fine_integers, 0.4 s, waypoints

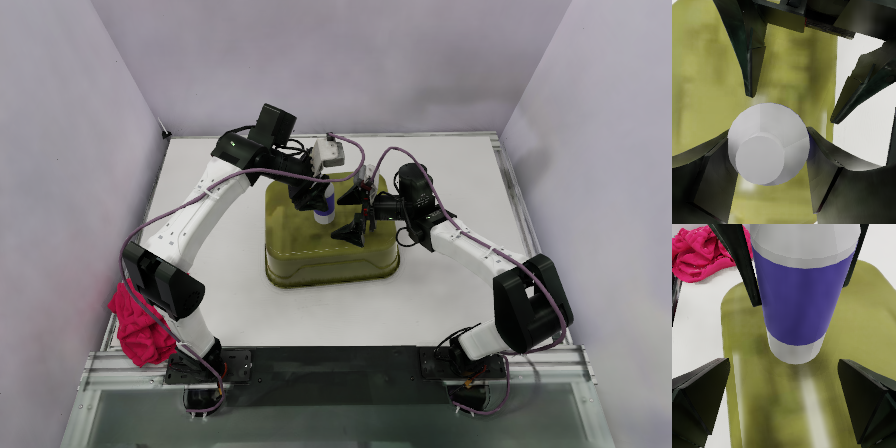R 297 -16 215, 14 98 -17, 99 -15 -6, 90. L 316 19 275, 9 -76 -64, -99 -14 2, 50. Camera -160 -10 949, 51 0 -86, -2 -100 -1
29663,-1582,21520,-14777,-11999,-11755,9040,31551,1933,27510,18378,-15782,8393,5008

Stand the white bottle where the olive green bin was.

31206,997,22513,-14680,-12040,-12376,8356,31553,1935,27511,18379,-15781,8393,814
